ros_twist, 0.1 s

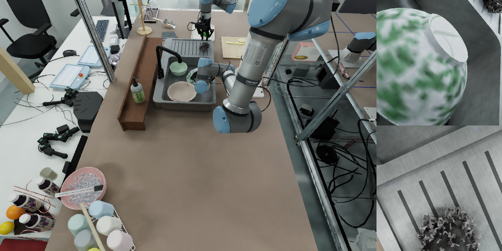R 294 -319 173, -4 -9 -100, 91 -42 0, 35. L 270 76 76, -20 -79 -58, -70 -30 65, 30. Camera 378 1117 1003, 2 -58 -81, -100 -4 1

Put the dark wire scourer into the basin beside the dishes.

right_twist: {linear: {x: 0.000, y: 0.000, z: 0.000}, angular: {x: 0.00, y: 0.00, z: 0.00}}
right_gripper: {position: 0.035}
left_twist: {linear: {x: 0.020, y: 0.011, z: 0.056}, angular: {x: 0.00, y: 0.00, z: 0.00}}
left_gripper: {position: 0.030}
